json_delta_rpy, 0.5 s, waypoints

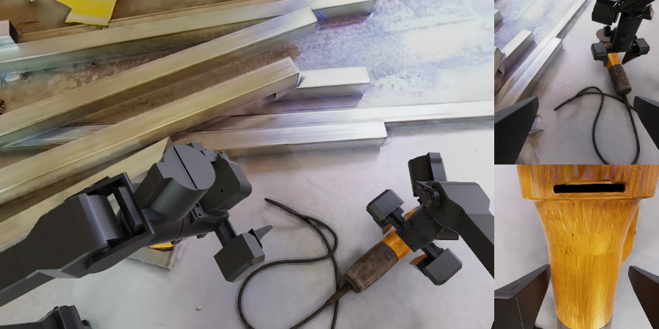R 240 -287 33, -2 0 -100, -74 -67 1, 71. L 203 16 292, 43 -65 -63, -83 -56 1, 86. Camera -12 10 865, 43 2 -90, 10 -99 2

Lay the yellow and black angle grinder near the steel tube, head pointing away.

{"right": {"position": {"x": 2.5, "y": 2.0, "z": -0.7}, "rotation": {"roll": 0.6, "pitch": -0.6, "yaw": 0.3}, "grip": 0.04}, "left": {"rotation": {"roll": -0.1, "pitch": 0.0, "yaw": 0.0}}}
